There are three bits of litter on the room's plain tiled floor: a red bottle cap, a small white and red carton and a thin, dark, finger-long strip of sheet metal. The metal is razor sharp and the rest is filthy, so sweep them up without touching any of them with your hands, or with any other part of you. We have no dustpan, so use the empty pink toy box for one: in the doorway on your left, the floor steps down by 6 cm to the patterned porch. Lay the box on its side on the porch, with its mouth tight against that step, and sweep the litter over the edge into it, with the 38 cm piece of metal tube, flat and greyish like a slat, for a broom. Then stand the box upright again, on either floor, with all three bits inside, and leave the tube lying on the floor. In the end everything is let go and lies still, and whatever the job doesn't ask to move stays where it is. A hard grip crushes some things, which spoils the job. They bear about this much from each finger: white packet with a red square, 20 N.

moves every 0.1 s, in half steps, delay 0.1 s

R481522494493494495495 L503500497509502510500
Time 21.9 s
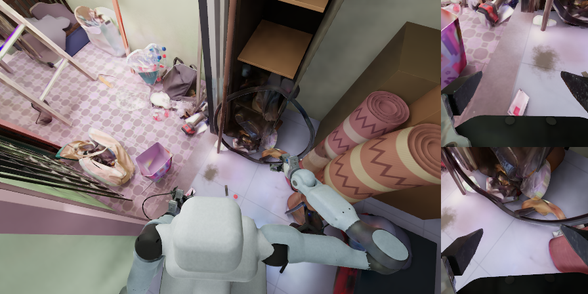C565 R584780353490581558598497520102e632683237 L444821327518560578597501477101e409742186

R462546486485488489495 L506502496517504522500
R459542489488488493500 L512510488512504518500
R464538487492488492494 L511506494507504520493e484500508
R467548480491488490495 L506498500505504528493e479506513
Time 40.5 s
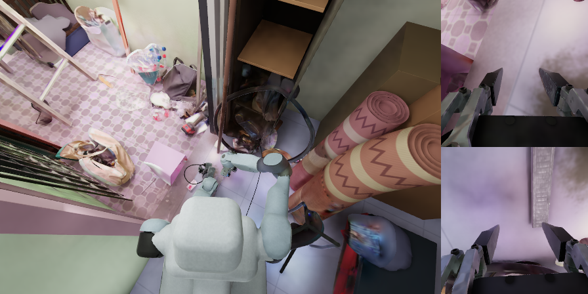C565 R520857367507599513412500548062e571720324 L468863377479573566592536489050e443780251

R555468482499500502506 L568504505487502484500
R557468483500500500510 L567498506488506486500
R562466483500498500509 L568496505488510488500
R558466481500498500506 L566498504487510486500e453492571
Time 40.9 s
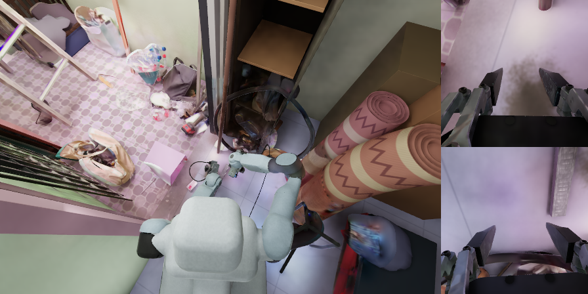C565 R532850363507599513412499548074e583714321 L482864377490580559596524483050e442780259

R560468482500500500510 L556494506487512490500
R558468481500500500509 L553488509489516495500
R560468482500500500506 L557486509490518493500
R558466481500498500510 L553488507490518493500
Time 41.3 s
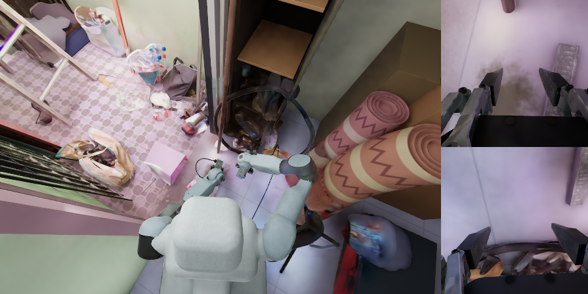C565 R544844360507599513412499548085e594707316 L496864376503587549596512473050e433776275

R558468481500498500509 L543490505489518495500
R555470484500500500506 L542488504491516496500
R533482488 L522490509496510498500
R525484491499500502508 L517494507496508500500e490474545
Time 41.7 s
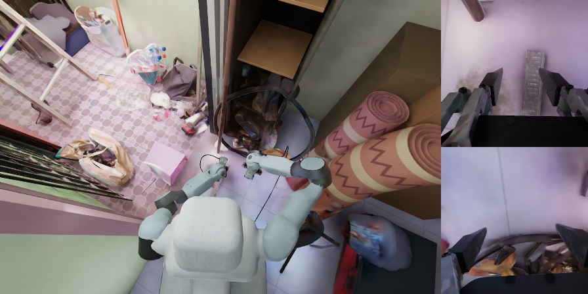C565 R555838357507599514412500548094e603701310 L505862375512590542592505462050e428771289

R526484489499500502508 L515498500494508500500e489472547
R531484494500500500506 L511492509497510501500
R521488491 L511496505496508498500
R518492494 L509498504496506498500
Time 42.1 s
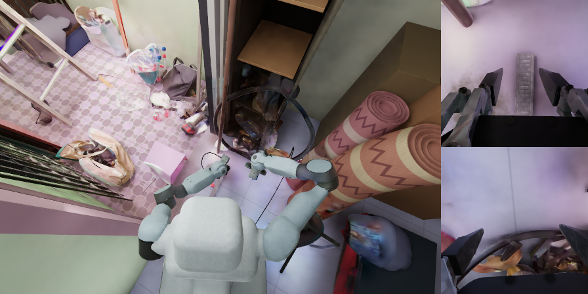C565 R560835356506599513412499548101e607698306 L509862375516592537590502457050e427766296

R516494494 L505496504e492476536
R510494496 L503496503497502501500e491474537
R509494495 L501496507499504502500
R510494496 L502496505
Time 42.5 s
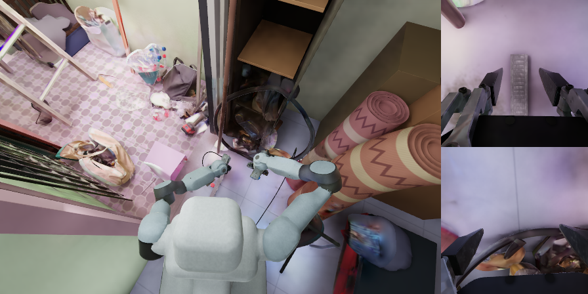C565 R563833355506599513412499548101e610697304 L511861375518592534589500454050e426763301

R513496495 L504498502498504499500
R510496496 L504498502e494472534
R505498498 L500498506e495472533
L491498511
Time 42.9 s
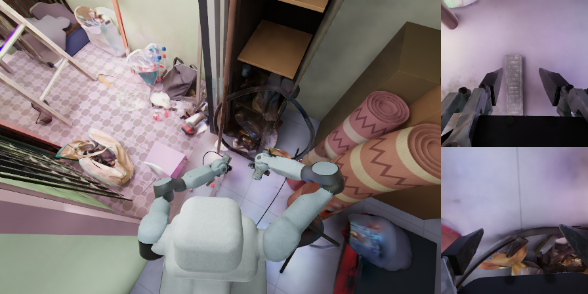C565 R565832355506599513412499548101e611696303 L513861374520593532588498453050e425760305

L496500505
L497500503
L497500503
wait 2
L497526507500496500500
L497552512500494500500
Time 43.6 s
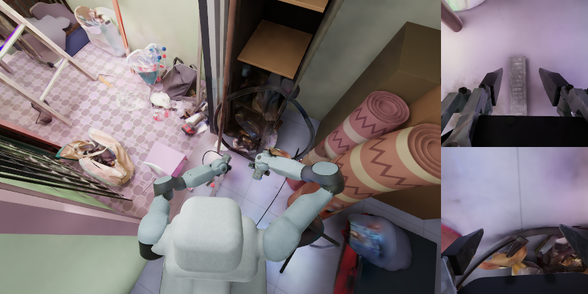C565 R565832355506599513412499548101e611696303 L512862376519592533588499453050e426759306

L496560505
L494554498e526492515
L494532498499500502495e513488516
L494510504501502503495
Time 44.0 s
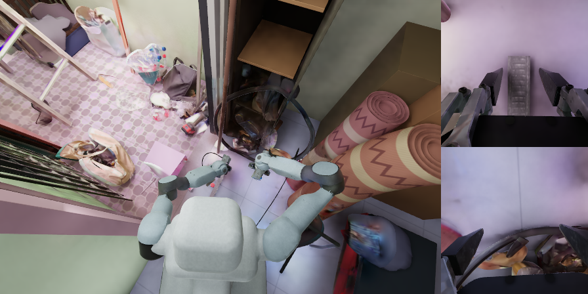C565 R565832355506599513412499548101e611696303 L512871376518593533589499455050e431759307

L501500503500500500495
L503500499500500500495
L503498497500500500495
L503498497500500500495
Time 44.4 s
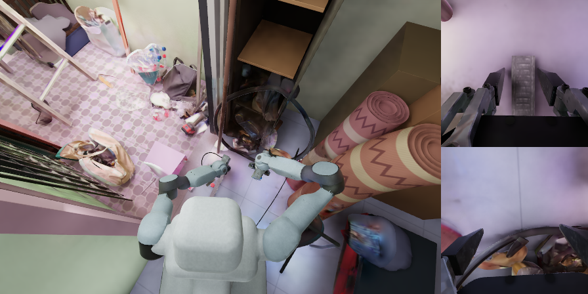C565 R565832355506599513412499548101e611696303 L511872377517593534589500455043e431758308

L505500498500500500495
L503500499500500500495
L501500498500500500495
L498500499500500500495
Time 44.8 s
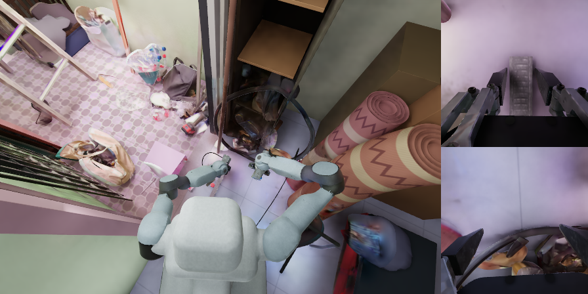C565 R565832355506599513412499548101e611696303 L512872377517593534589500455037e431758308

L498500499500500500495
L500500500500500500495
L500500500500500500495
hold
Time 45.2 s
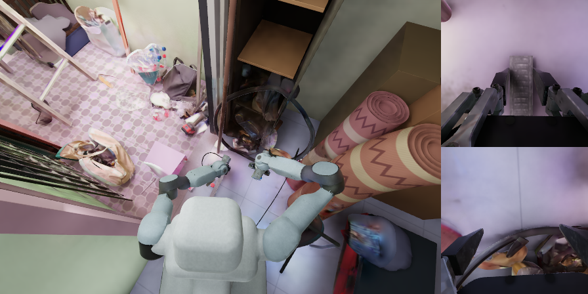C565 R565832355506599513412499548101e611696303 L512872377517593534589500455032e431758308

hold
hold
L477502512503500499508
L455502524505500498500
L435502531
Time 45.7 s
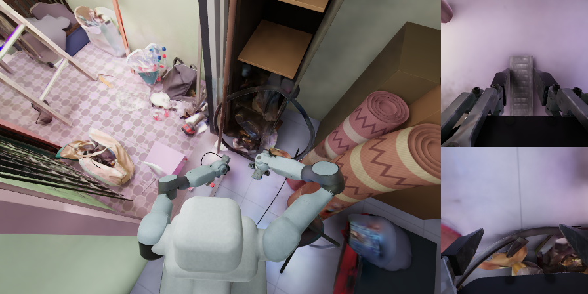C565 R565832355506599513412499548101e611696303 L510872378519592535589499455032e429758308

L436502529
L437502530500502500500e465472520
L435502531e469470522
L427504534
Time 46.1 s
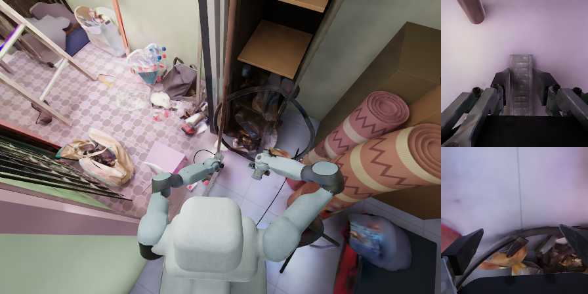C565 R565832355506599513412499548101e611696303 L499872384521591535589498454032e422755310

L432502532501502503500
L436502529
L430504531
L436504529
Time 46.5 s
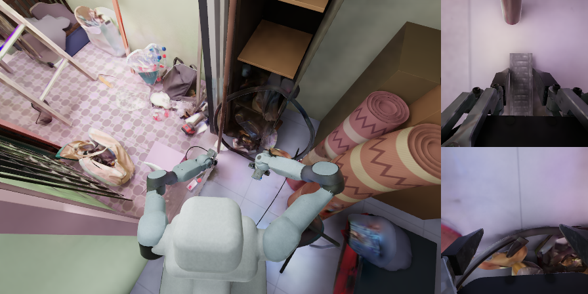C565 R565832355506599513412499548101e611696303 L487872389521591535588498453032e417751312

L444502524
L453502519e490480513
L473502513e496482516
L474502511500502504500
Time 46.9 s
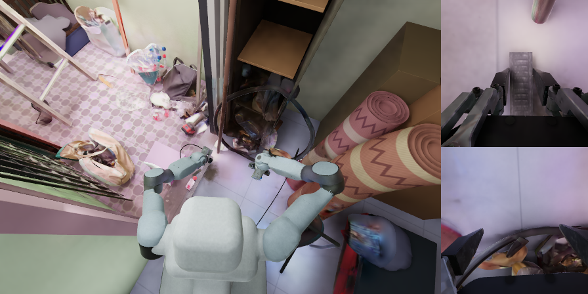C565 R565832355506599513412499548101e611696303 L479872394520591535589498454032e414748314

L476502510
L474502511
L474502511
L476502510
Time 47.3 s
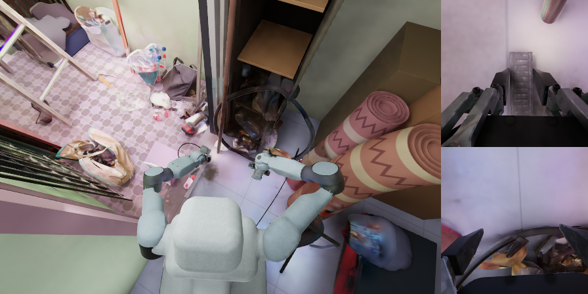C565 R565832355506599513412499548101e611696303 L476872395520591535588499453032e413746315

L477502508
L477502508
L480502507e498486510
L485502505e500486511
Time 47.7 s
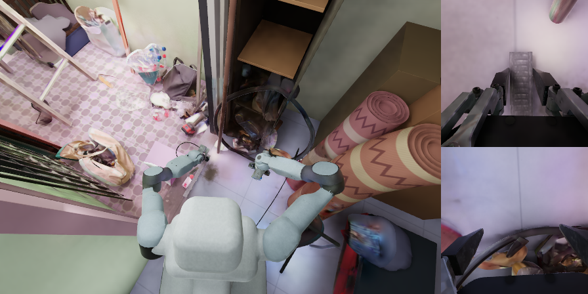C565 R565832355506599513412499548101e611696303 L473872397520591535588499453032e413746315

L488502503
L493502501
L494502500
L496502500
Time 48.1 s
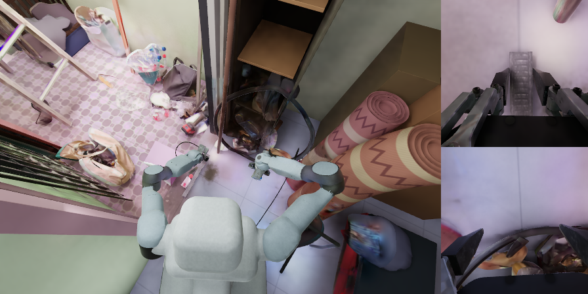C565 R565832355506599513412499548101e611696303 L472872397520592535588499453032e413744316

L496502500
L496502500
L496502500
L496502498
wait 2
L475502507
L454502516500496500500
L435502525502494501500
L438500524500494500500
L443498526
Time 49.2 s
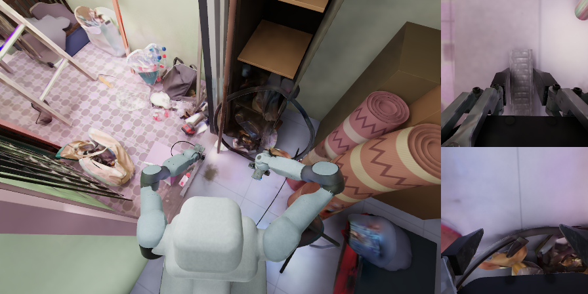C565 R565832355506599513412499548101e611696303 L464872400519591536589499455032e411743316

L445498529
L440498533502506501500
L438496535502510501500
L446496529
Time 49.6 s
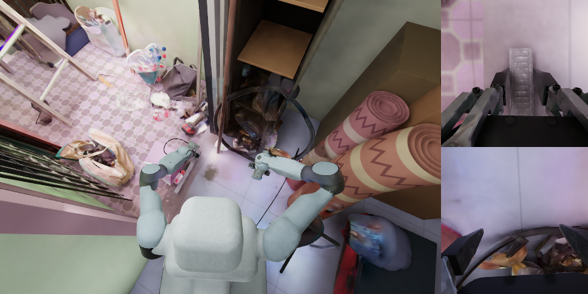C565 R565832355506599513412499548101e611696303 L453872405521592535588498453032e410742317

L463496526
L492498514
L501498507
L531496487499500502500
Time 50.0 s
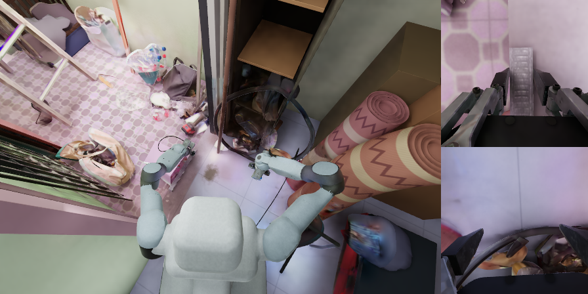C565 R565832355506599513412499548101e611696303 L446872408520592535588499452032e411741318

L559496473
L563496474
L570496473498502495500
L567496470496500498500
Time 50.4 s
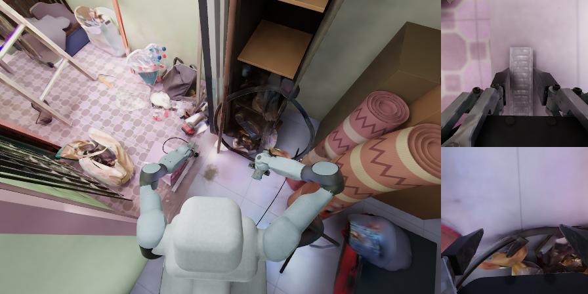C565 R565832355506599513412499548101e611696303 L453872405518592535588501452032e411741317

L564496473
L541496485497502497519
L514496497499500497519
L510496502501500498514
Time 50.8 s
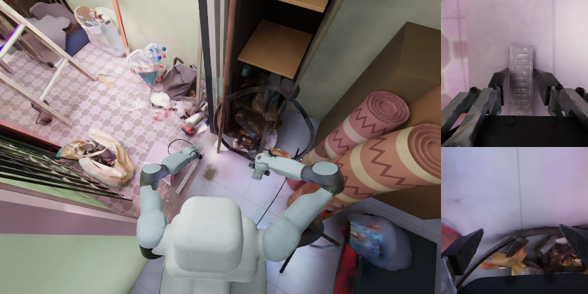C565 R565832355506599513412499548101e611696303 L460872400517593533588500452041e411742317

L510496502
L510496502
L512494503
L507496503
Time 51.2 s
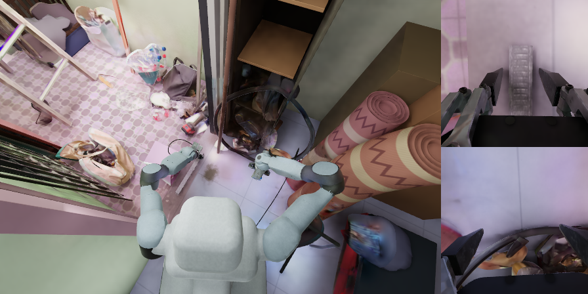C565 R565832355506599513412499548101e611696303 L460872400518593533588500452050e410741317

L503456499502500501500
L497416497505502504500
L492426492513506514500
L494460482517510522500
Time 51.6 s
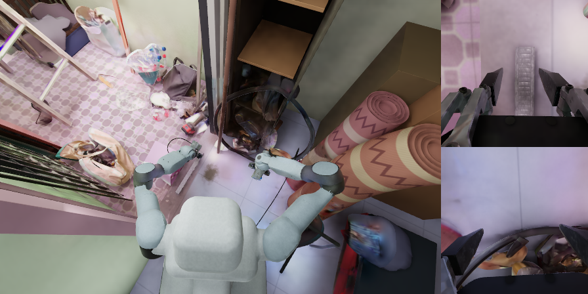C565 R565832355506599513412499548101e611696303 L457863401513592536588506453050e404738317

L493486465517512527500e483486499
L479490467518510529500e487486501
L476488468518510529500
L477486471517510527500
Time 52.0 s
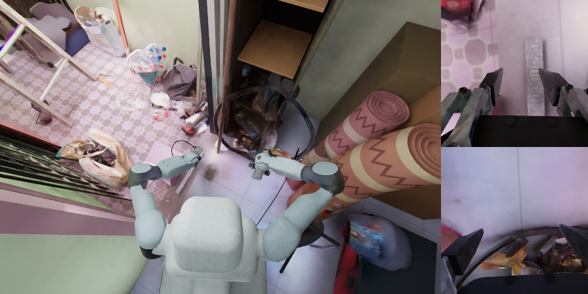C565 R565832355506599513412499548101e611696303 L453858397498588548582529450050e399735316

L478488469517510527500
L475490468518510529500
L477492467516510529500
L475492466516508529500e513506505
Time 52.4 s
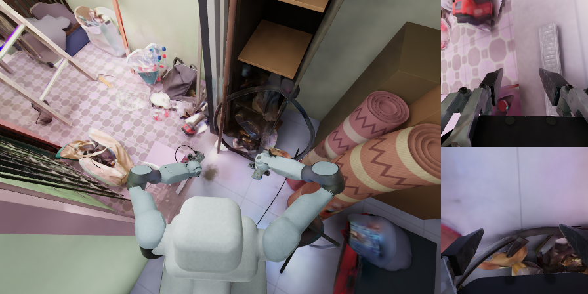C565 R565832355506599513412499548101e611696303 L446855393484578561570552452050e398736314

L476490470518508529500e517506507
L477490473518510529500
L475490472518510529500
L472492469515510530500
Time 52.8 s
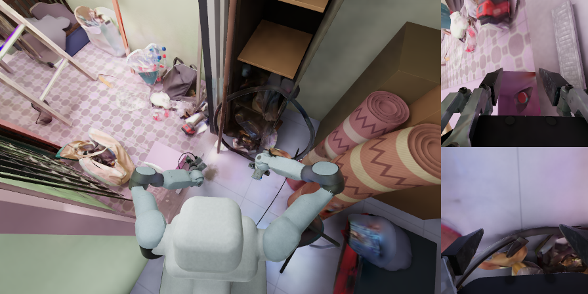C565 R565832355506599513412499548101e611696303 L440851388472564572555572457050e401738314

L477494471514508528500
L480494476514506523500e520516500
L484496482512506518500e518510503
L489498491506504511500
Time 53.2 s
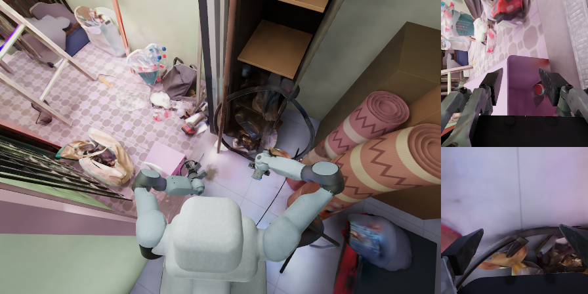C565 R565832355506599513412499548101e611696303 L436849383465550579539585464050e404742313

L490498493505502509500
L490496492506504511500
L489498489505504513500
L488498488506504511500
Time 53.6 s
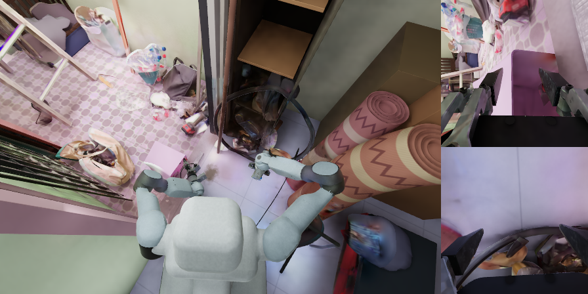C565 R565832355506599513412499548101e611696303 L433848382464544582532589467050e405744313

L489496491508504512500
L490498492505502509500e514504504
L497502497e512498507
L501498503
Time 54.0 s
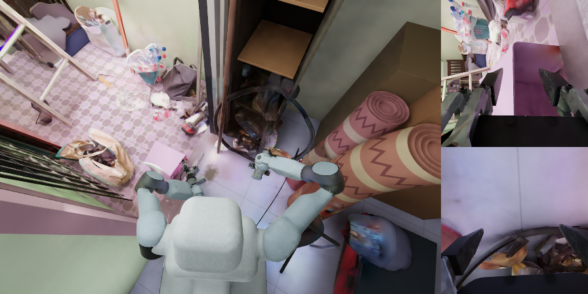C565 R565832355506599513412499548101e611696303 L431848380462538584526592470050e407746312

L498498504
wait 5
L471498503504496510500
L440498507509492521500
L430502505508490523500
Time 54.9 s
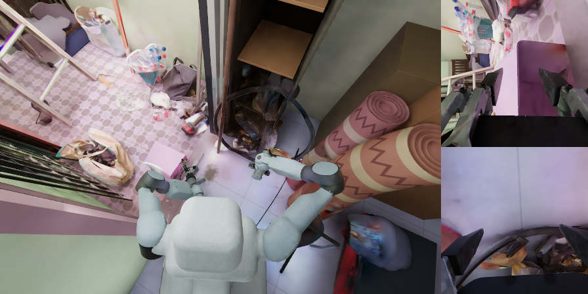C565 R565832355506599513412499548101e611696303 L428847381459534585522594473050e408747312

L431502510511488526500
L429500514515486530500
L454502507511490520460
L470508494501492507460
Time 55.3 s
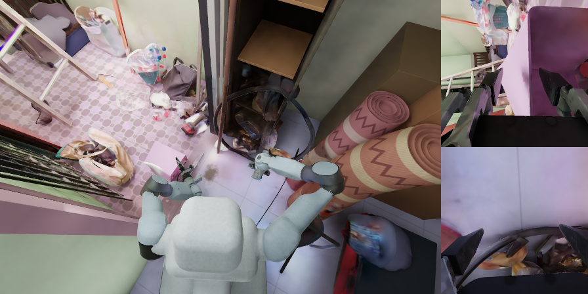C565 R565832355506599513412499548101e611696303 L416847384449519584506598482045e411753307

L494502498500498500461
L500500500500500500480
L500500500500500500481
L500502500500500500481
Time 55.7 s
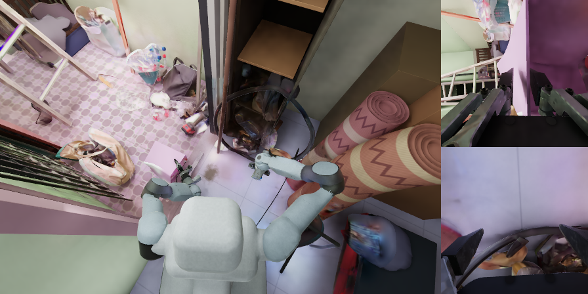C565 R565832355506599513412499548101e611696303 L413847384447517583505598483020e411755305

L500502500500500500481
L490490513496496494490
L479478528490494487490
L472468545488492482490
L475464550491492481490
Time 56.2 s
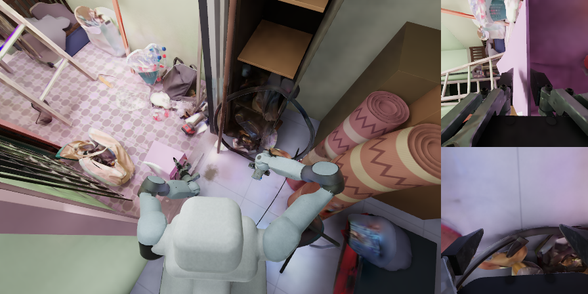C565 R565832355506599513412499548101e611696303 L411845387446524581511597478020e407750308

L485462561490496478490
L492460570489498476490e469418543
L497468553494500482490e488438538
L501466555496502483490
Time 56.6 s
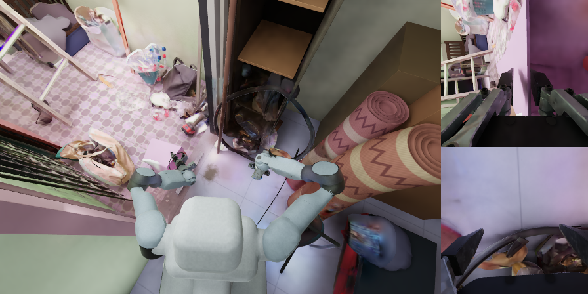C565 R565832355506599513412499548101e611696303 L407840397448540575527592470020e399737314

L495472559490502478490
L489470552495500485490
L492464555496498483490e490440524
L493470558487498475490e487426525
